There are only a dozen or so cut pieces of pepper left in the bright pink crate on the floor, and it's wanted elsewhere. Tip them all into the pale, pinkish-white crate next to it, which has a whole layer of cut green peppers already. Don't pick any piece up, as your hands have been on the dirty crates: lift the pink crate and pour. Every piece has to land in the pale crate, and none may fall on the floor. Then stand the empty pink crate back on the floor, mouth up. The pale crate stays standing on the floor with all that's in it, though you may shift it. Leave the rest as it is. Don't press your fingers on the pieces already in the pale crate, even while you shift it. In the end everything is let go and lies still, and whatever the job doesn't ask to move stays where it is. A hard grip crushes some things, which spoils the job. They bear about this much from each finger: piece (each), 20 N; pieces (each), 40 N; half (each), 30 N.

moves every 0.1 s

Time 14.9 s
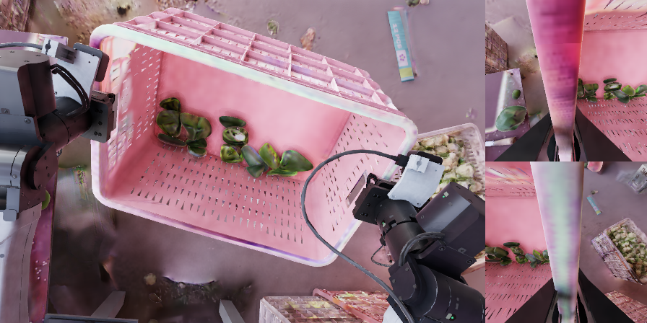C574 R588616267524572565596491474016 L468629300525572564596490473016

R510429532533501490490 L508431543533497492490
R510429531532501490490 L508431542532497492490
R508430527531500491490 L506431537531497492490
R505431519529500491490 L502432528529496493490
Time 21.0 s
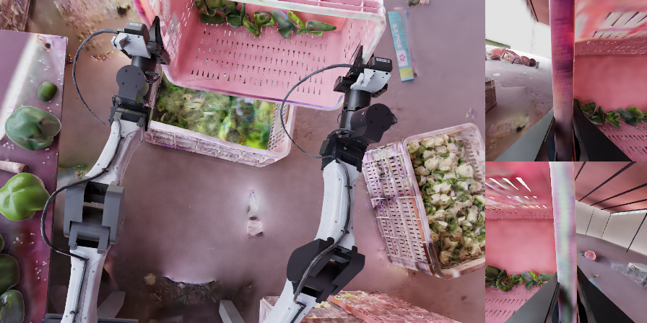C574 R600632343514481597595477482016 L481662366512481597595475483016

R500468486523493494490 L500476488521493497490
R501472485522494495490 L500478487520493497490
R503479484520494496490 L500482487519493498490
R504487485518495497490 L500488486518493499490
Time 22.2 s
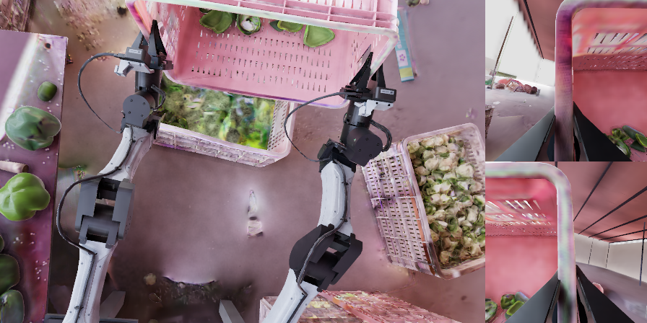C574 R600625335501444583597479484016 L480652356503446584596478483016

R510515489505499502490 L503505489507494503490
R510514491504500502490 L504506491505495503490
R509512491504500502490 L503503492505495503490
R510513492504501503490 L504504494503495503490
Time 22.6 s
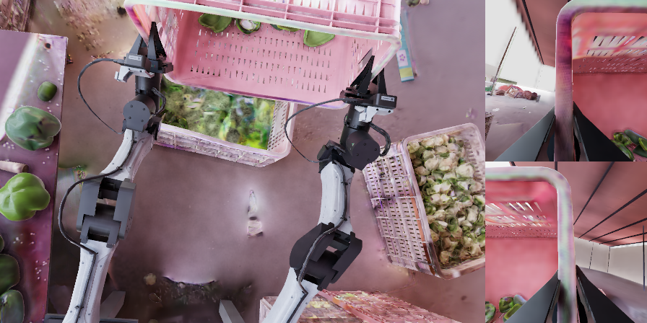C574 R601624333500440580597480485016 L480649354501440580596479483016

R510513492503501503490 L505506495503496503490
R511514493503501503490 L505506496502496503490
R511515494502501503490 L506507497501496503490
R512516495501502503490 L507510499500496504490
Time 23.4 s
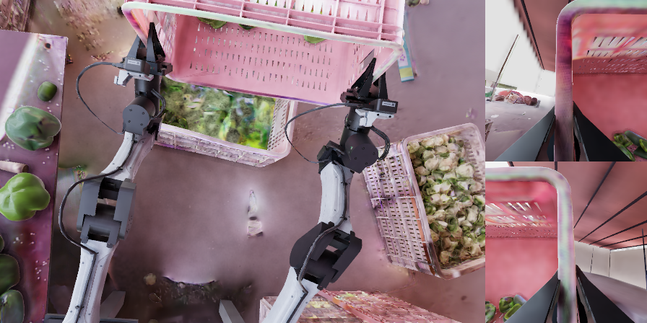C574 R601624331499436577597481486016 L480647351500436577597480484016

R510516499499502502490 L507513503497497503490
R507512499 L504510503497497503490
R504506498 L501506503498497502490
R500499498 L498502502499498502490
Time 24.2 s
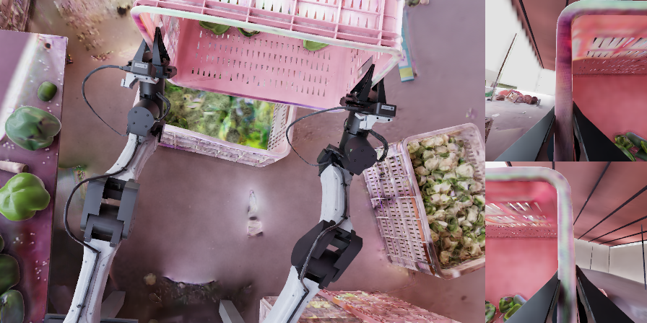C574 R604629331501438579597483485016 L482650352501437578597482484016

R498494498 L496499502
R498494498 L497500502
R498494498 L498500502
R499483496500502499490 L499490500498499501490
R499473495499502500490 L500480498496500501490
R499455491496502500490 L501463494494500501490
R498432486495502499490 L501442490493501501490
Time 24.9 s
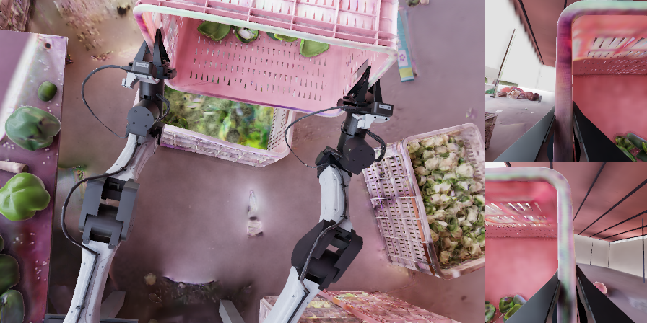C574 R605634333504445584598485486016 L483652352502444583598483486016

R497423483499502498490 L500437489497501499490
R495420479505502496490 L497438487503501498490
R494430478509501494490 L497451486507501497490
R494427475503501495490 L497448481501502497490
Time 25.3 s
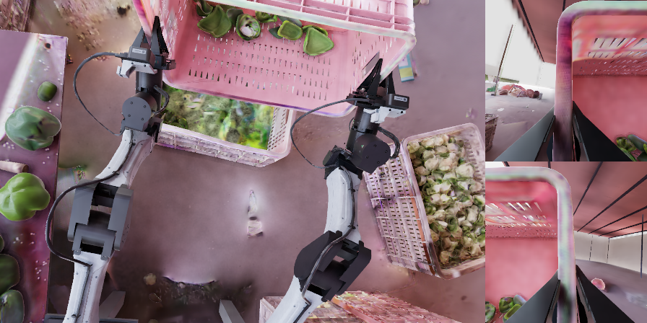C574 R604623331505447585598486485016 L482641352503445584598483486016

R495420472497502496490 L498439476495503498490
R496426474497502497490 L499444478495503499490
R497430475501501496490 L501449482500503498490
R496423468500501495490 L500443475499504497490
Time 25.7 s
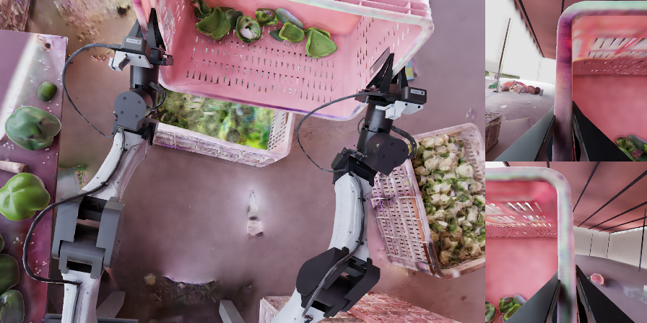C574 R604613329506453588598486486016 L481631348503451587598483487016

R495421465494501497490 L500440469493504498490
R496433469493501497490 L500451473493504499490
R497435463491502498490 L501450468490505499490
R496442460488502498490 L500456463488506499490
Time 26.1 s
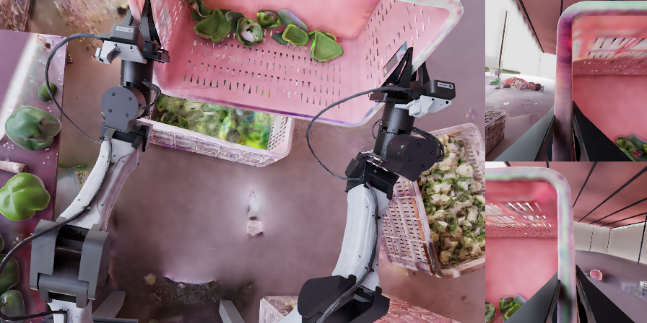C574 R603600324508461592598487486016 L480617342504459591598484488016

R496458458481502500490 L499468458481506501490
R497470457478502502490 L499477456477506502490
R497484456477502502490 L499488456476506503490
R497496457475502503490 L498498455475506503490
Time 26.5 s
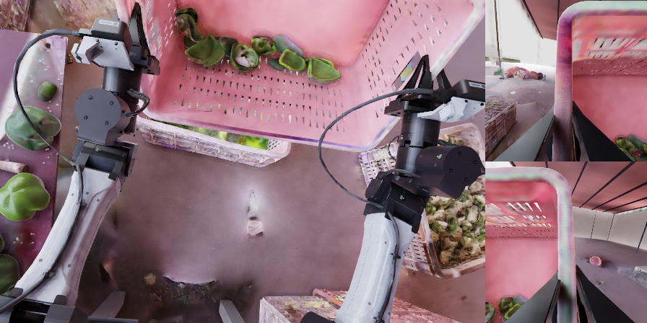C574 R601592314510480597599489488016 L478607330507478597599487490016

R496508457474502503490 L498510455473506503490
R496517456473501503490 L498519455472506503490
R496524454473501503490 L498526454472506502490
R495527451473501503490 L498530452472506502490
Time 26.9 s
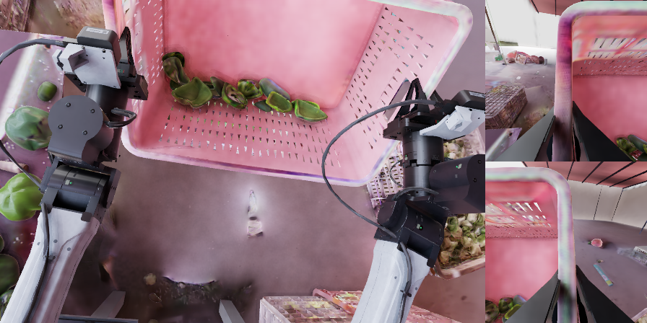C574 R599598305511505599599493489016 L475609319508502600599491493016

R492529450474501502490 L498534452473506501490
R492530449475501502490 L498535452473506500490
R494523457480500501490 L500531461479505499490
R494525457481500501490 L501533462480505498490
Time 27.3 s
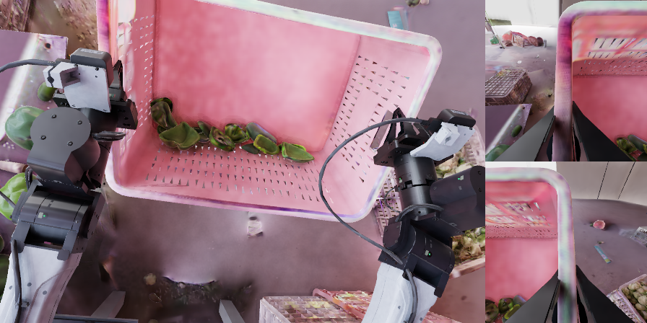C574 R596607296511526596599495489016 L472615308508524597600494493016

R494527456481500501490 L501536461480505498490
R494526456482500501490 L501535462481505498490
R493530454481500501490 L500537460480505498490
R493533453480500502490 L500539459479505498490
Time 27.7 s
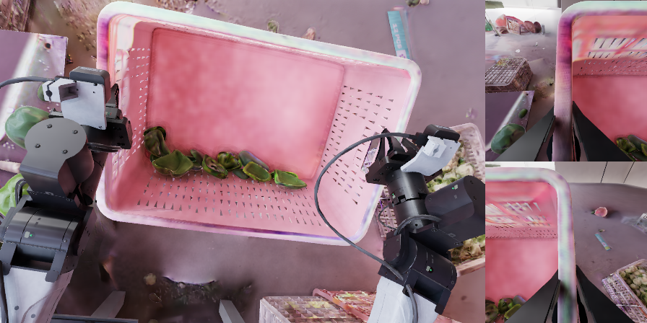C574 R595614287512540591599497489016 L471620300508538592600496493016

R493536453480499502490 L500541459479505498490
R492540452479499502490 L500544457478504499490
R492543451479499503490 L500546456477504499490
R491544451478499503490 L500547455477504499490
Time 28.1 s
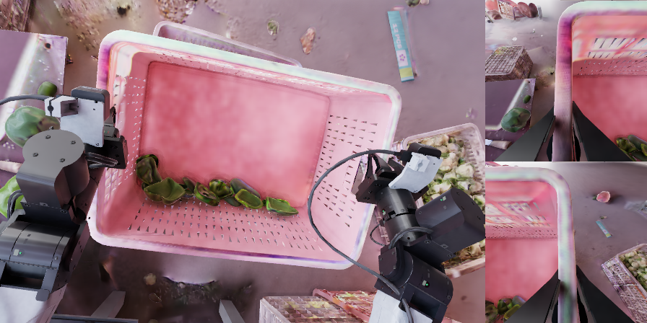C574 R593623279512553584599498487016 L469627292507550586600499492016

R490545450478498504490 L499548454476504499490
R489546448478498504490 L499550453476504499490
R489547447478498504490 L499550453476504499490
R488548446479498504490 L498552452476504498490
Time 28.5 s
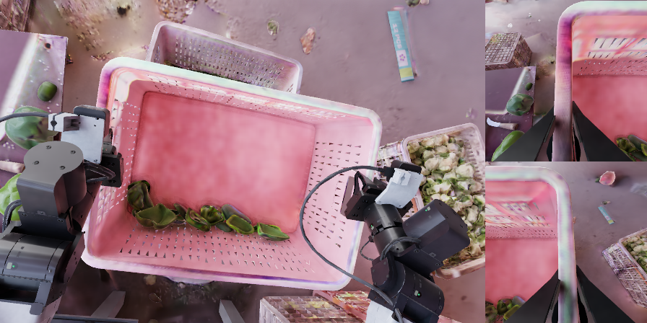C574 R591633270511563577599500486016 L467634284506561579600501491016

R488547447480498504490 L498552453477504498490
R489544450481497504490 L499550454478503498490
R490539454482497504490 L500546457480503497490
R491534459484497503490 L501542460481502497490
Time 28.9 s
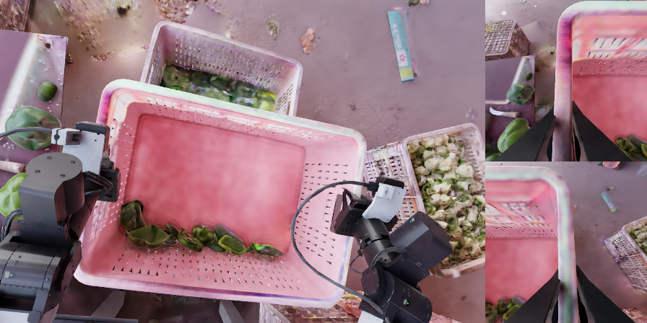C574 R589641262511570571599501484016 L465640278505568573599503490016

R492531461485497503490 L502540463483502496490
R492529463486497503490 L502538464483502496490
R492527464486496503490 L502537466484502496490
R492527465487496503490 L502536467484502496490
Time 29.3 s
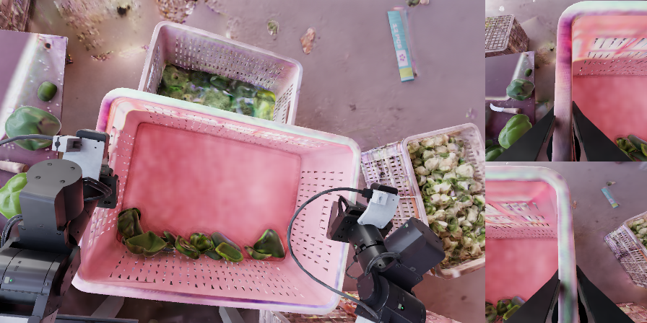C574 R588644259511572569599501484016 L464643275505570572599504489016

R492526466487496503490 L503536467484502496490
R492527466487496503490 L502536467484502496490
R492527467487496503490 L502536467484502496490
R492525469487496503490 L502535469484502496490
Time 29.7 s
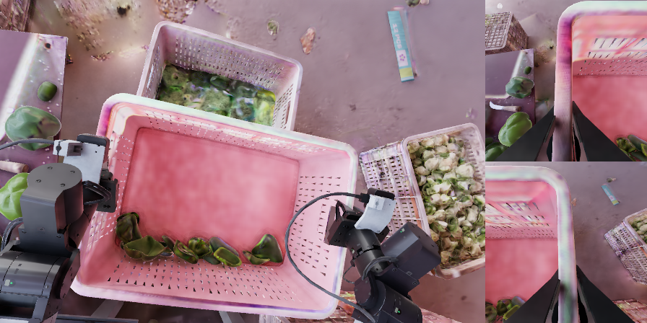C574 R588646256511573567599501483016 L464644274505571570599504489016

R493522471488496503490 L503533470485501496490
R494520473488496503490 L503531472485501496490
R494520473488496503490 L503531472485501496490
R494520473488496503490 L503531472485501496490
R494520473488496503490 L503531472485501496490
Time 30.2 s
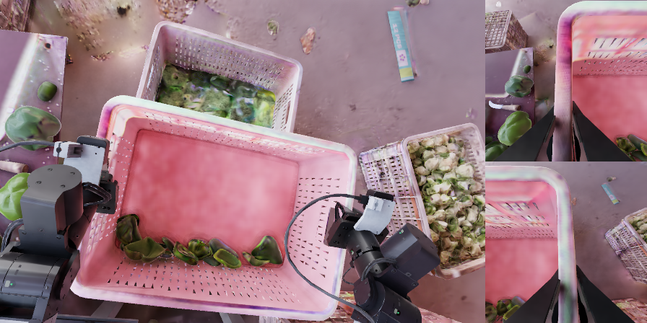C574 R588647255511573567599501483016 L464645272506572569599503488016

R493520475488496503490 L503529473486501496490
R492519478489496504490 L502525478487501497490
R490516483491496504490 L500518484490501499490
R489512488493497504490 L499512489493500499490
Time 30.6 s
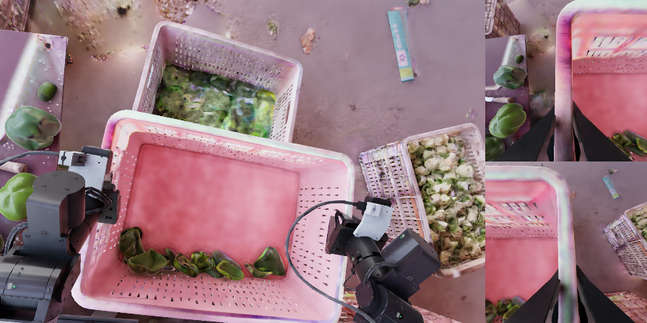C574 R589650251511577562599499484016 L465651267509577563599499487016

R489509492495497504490 L498508494496500500490
R489506494496497504490 L499504497
R490504496498497504490
R490503497499497504490
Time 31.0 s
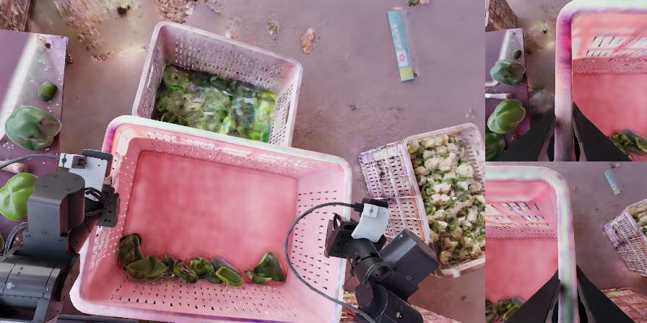C574 R589651250511579560599499484016 L465652266509580560599499487016

R491502498499497504490
R492502499499498503490 L500499502
R492502499499498503490 L500499502
R493501499500498503490 L501499502
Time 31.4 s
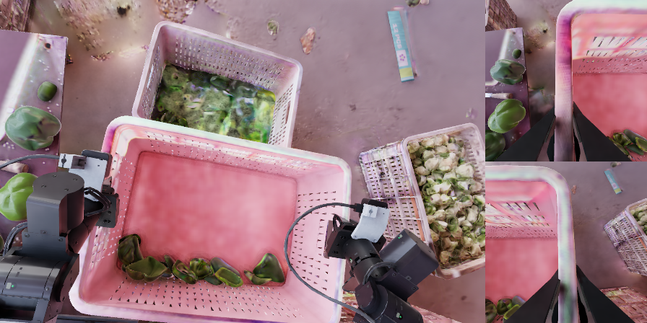C574 R588651249510580560599499484016 L465652265509580560599499487016

R494501499500498503490 L501499503
R494501499500498503490 L501499503
R494501500 L501499503
R495500501 L501499503
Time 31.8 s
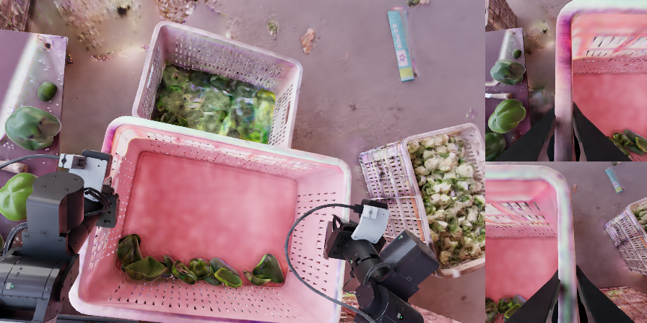C574 R588651249510580559599500484016 L465652265509580560599499487016

R495500501 L501499503
R495513501 L500512503
R496526502499499502490 L499525503500499500490
R496538503 L498537504
R497542505 L499541506499499500490
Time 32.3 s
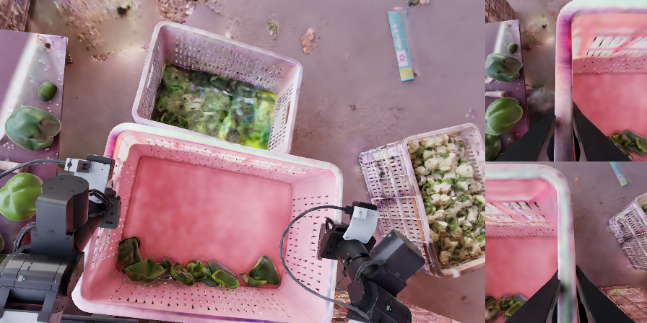C574 R587661247508582556599501485016 L464662264508581558599499487016

R499539509501500500490 L500538508
R500537512 L500537510
R501537514503500498490 L500539512501498499490
R501540515 L500541512
